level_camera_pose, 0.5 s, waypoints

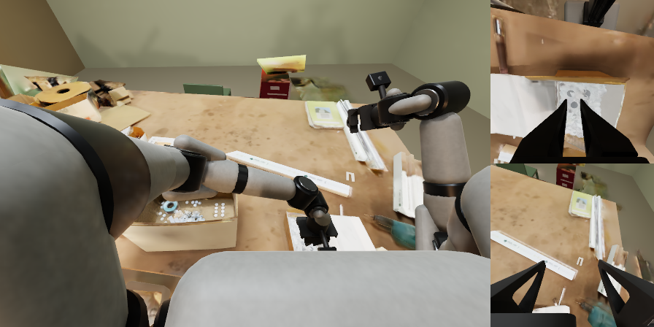R 366 315 492, 12 65 75, 98 -21 2, 89. L 206 595 229, 1 99 -14, -100 0 -3, 22. Base. Camera 659, 0 72 70, 100 0 0
R592579373512565575598479502089 L552649307501599486400500497022 B500500500

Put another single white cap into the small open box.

L549638307502599485400501499022
